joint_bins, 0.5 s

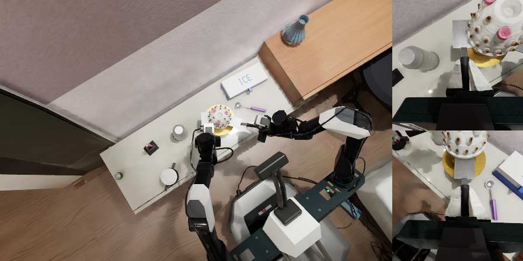R joints 38 86 -41 -33 -10 -18, 378 -117 149, 62 46 -63, 59 -81 0, 16. L joints -39 103 -87 3 15 12, 464 57 146, 54 -37 -76, -55 -83 1, 16. Camera 350 197 1418, 12 -8 -99, -59 -81 0

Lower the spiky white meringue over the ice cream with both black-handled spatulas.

123 138 136 111 133 127 0 131 132 137 115 125 129 0
